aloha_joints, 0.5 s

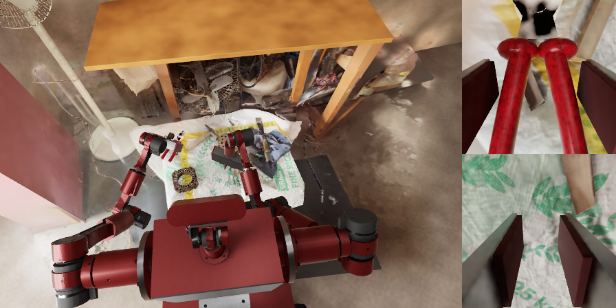R joints 138 -117 -87 -65 -20 109 38, 487 -64 75, 9 6 -99, -46 -88 -9, 23. L joints -120 -96 120 -86 -10 84 -3, 657 203 82, 43 -26 -86, -51 -86 1, 51. Camera -138 -39 1256, 51 -3 -86, -11 -99 -3
[-2.093, -1.677, 2.102, -1.500, -0.167, 1.471, -0.055, 0.55, 2.415, -2.045, -1.525, -1.140, -0.341, 1.904, 0.668, 0.25]

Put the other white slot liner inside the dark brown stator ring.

[-2.093, -1.677, 2.102, -1.500, -0.167, 1.471, -0.055, 0.11, 2.420, -1.894, -1.387, -1.192, -0.378, 2.007, 0.738, 0.24]
